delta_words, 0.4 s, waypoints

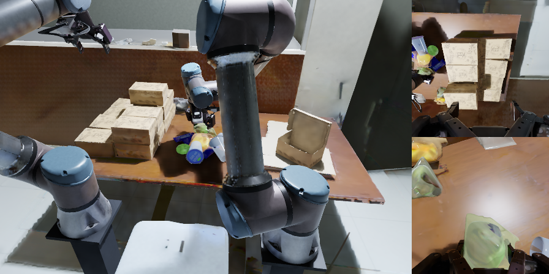R -14 605 1031, 14 97 21, 86 -1 -52, 67. L -382 229 916, 6 89 46, -99 1 10, 88. Camera 643, 0 53 85, 100 0 0

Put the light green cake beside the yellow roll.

R right 4 up 41 away 12 tipnear 1 ccw 5 open 1
